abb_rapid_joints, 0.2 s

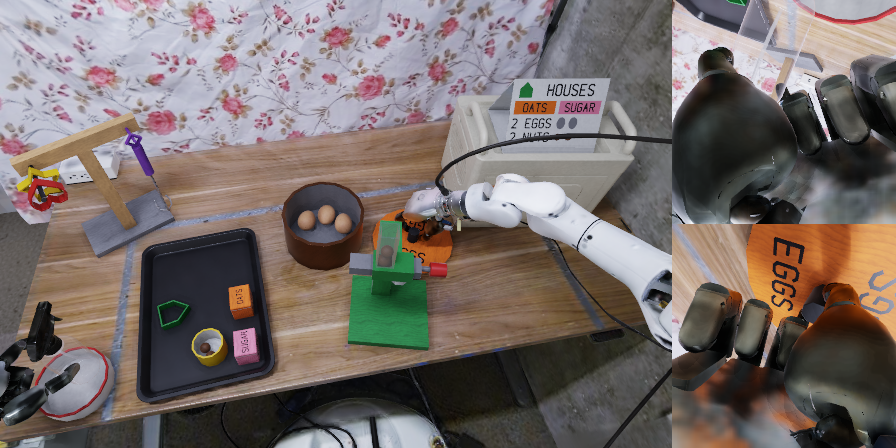R joints -10 -51 -60 -78 -43 24 21, 626 -192 34, 0 0 -100, -85 -53 0, 24, tips 2 -155 238, 2 -189 240, 9 -149 145, 31 -152 139, 49 -153 126. L joints 92 24 -45 -95 6 -26 -21, 387 530 148, 58 -62 -53, 73 68 1, 57, tips -38 140 229, -39 210 227, -17 158 128, 3 162 122, 21 171 111. Camera 48 100 885, 60 -10 -80, -16 -99 0
T_ROB_R: MoveAbsJ [-9.8,-51.3,-59.9,-77.7,-43.1,23.9,20.6], vmax, fine, tool0;
T_ROB_R: g_MoveTo 23.9;
T_ROB_R: Set_thumb [1.8,-154.5,237.8];
T_ROB_R: Set_index [2.2,-189.5,239.7];
T_ROB_R: Set_middle [9.1,-149.2,144.8];
T_ROB_R: Set_ring [30.7,-152.5,138.6];
T_ROB_R: Set_little [49.4,-152.6,126.0];
T_ROB_L: MoveAbsJ [92.4,23.9,-44.6,-95.4,6.0,-26.0,-20.7], vmax, fine, tool0;
T_ROB_L: g_MoveTo 56.5;
T_ROB_L: Set_thumb [-37.9,139.7,228.9];
T_ROB_L: Set_index [-38.8,210.2,226.7];
T_ROB_L: Set_middle [-16.9,158.5,127.7];
T_ROB_L: Set_ring [3.2,161.9,121.8];
T_ROB_L: Set_little [20.6,170.8,110.8];

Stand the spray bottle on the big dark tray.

T_ROB_R: g_MoveTo 0.0;
T_ROB_R: Set_thumb [1.6,-153.8,238.1];
T_ROB_R: Set_index [2.2,-189.1,239.5];
T_ROB_L: MoveAbsJ [97.6,14.0,-40.1,-112.0,12.6,-16.5,-15.0], vmax, fine, tool0;
T_ROB_L: g_MoveTo 13.2;
